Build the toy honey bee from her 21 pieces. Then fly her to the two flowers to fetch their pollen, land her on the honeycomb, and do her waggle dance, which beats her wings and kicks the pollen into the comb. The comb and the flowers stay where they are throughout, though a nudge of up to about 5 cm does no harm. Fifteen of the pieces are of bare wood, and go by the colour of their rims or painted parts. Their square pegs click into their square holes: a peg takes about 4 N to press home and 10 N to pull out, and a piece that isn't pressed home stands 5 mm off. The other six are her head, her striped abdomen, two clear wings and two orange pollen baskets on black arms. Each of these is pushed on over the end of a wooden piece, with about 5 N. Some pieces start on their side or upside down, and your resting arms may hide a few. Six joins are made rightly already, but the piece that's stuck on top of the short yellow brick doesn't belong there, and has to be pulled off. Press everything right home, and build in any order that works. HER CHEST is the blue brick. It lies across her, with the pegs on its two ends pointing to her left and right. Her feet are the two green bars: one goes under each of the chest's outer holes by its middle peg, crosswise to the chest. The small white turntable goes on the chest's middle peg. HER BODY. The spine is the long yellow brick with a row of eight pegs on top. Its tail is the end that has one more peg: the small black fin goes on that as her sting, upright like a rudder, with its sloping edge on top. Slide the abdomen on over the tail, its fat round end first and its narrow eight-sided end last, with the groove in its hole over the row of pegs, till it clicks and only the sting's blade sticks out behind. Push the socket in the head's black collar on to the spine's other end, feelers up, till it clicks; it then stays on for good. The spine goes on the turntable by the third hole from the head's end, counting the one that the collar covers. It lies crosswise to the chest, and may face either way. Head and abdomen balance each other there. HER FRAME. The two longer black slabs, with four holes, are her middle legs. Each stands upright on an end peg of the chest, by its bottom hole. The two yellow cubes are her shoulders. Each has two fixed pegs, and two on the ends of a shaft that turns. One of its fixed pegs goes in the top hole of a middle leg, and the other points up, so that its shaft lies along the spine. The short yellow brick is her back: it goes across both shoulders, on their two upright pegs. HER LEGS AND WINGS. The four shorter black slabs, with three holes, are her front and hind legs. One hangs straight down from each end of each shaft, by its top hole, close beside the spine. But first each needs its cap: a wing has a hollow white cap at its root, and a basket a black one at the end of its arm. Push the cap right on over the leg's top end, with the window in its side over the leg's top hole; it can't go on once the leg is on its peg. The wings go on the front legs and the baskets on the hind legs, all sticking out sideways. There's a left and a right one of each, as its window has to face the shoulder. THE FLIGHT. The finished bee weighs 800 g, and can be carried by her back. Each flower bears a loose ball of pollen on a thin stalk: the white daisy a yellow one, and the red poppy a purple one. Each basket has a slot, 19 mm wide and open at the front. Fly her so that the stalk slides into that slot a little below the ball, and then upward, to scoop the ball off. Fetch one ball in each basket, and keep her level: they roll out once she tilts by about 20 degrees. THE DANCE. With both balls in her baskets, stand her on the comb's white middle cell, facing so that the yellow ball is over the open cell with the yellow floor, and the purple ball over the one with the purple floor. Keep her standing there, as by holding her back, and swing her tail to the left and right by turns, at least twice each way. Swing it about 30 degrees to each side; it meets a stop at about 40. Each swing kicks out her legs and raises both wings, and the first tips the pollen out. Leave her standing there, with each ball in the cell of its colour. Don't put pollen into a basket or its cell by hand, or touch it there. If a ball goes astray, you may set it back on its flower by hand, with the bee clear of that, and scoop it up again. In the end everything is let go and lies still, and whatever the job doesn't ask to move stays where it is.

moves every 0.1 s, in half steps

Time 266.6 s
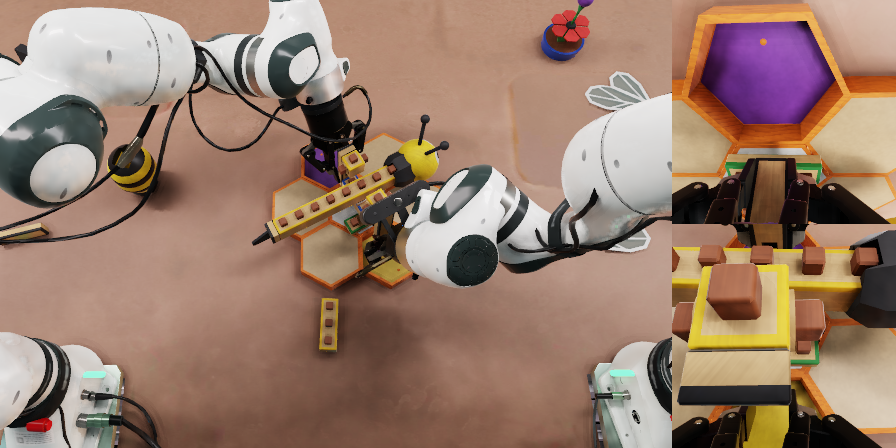C569 R520746339476587543587499550032e603600296 L503745370524587457587500549031e413625328

R504490498 L502504500
R504492498 L502504500
R506494498 L502504500
R506496496 L502504500
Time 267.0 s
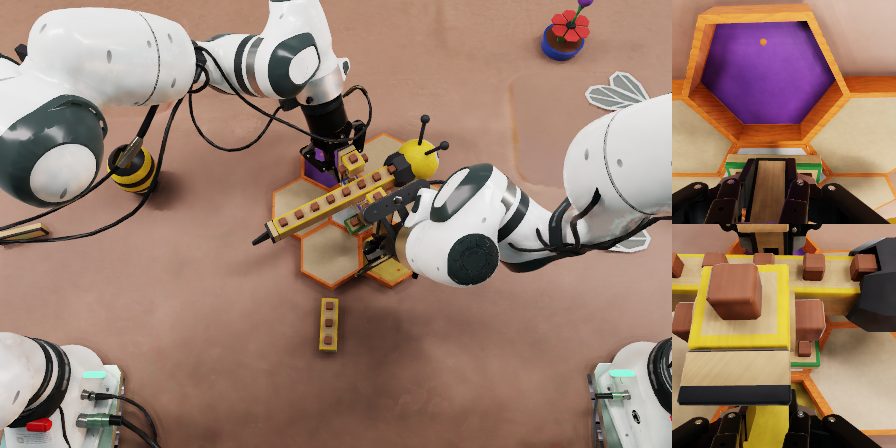C569 R520744340475587543587500550032e604600296 L503745370524587457587500549031e413625328

R508498496 L502504500
R508500496 L502504500
R506502496 L502504500
R504500498 L502504500
